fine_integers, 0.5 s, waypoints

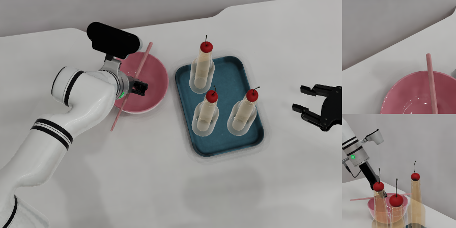R 375 -253 194, 58 75 -31, 79 -61 0, 35. L 510 71 104, 38 -23 -90, -53 -85 -1, 6. Camera 120 57 1033, 31 -6 -95, -18 -98 0
37451,-25318,19394,-19681,-9645,-14296,3516,51010,7122,10414,28381,-8145,6586,616

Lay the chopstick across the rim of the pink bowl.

37443,-25319,19377,-19685,-9648,-14289,3404,52518,6323,9722,28338,-8011,6596,0
